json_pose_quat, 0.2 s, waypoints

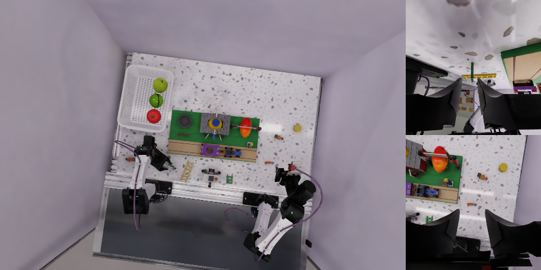R 207 -336 238, 75 12 -65, 15 -99 0, 53. L 133 243 43, -20 -31 -93, 89 -46 -4, 35. Camera 274 52 1429, 4 1 -100, 13 -99 -1
{"right": {"position": [0.207, -0.336, 0.238], "rotation": [0.033, -0.907, -0.070, -0.415], "gripper": 0.053}, "left": {"position": [0.133, 0.243, 0.043], "rotation": [0.081, 0.839, 0.512, -0.168], "gripper": 0.035}}

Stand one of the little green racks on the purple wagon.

{"right": {"gripper": 0.054}, "left": {"position": [0.138, 0.240, 0.033], "rotation": [0.090, 0.841, 0.510, -0.159]}}
